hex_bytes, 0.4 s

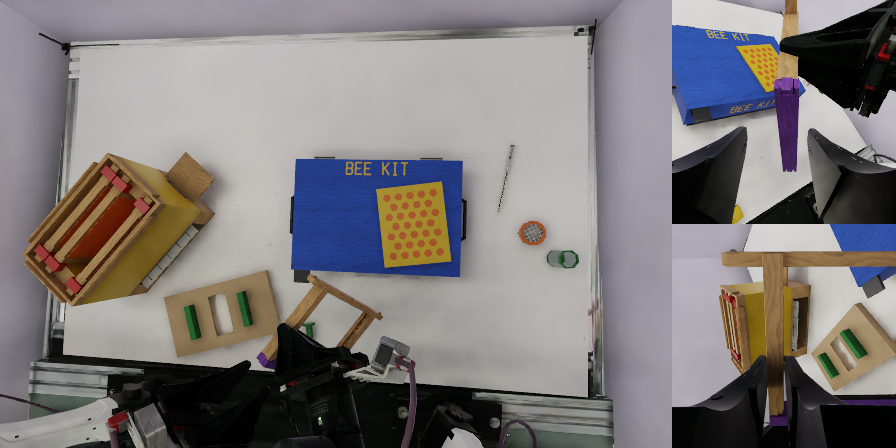R -139 592 -119, -28 49 83, 40 84 -36, 13. L -207 605 -189, 57 7 82, 73 -50 -47, 50. Camera 896, -13 99 5, 99 13 0

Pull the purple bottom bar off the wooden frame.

800800800800800800FFF7F780180A7EF8027FD827
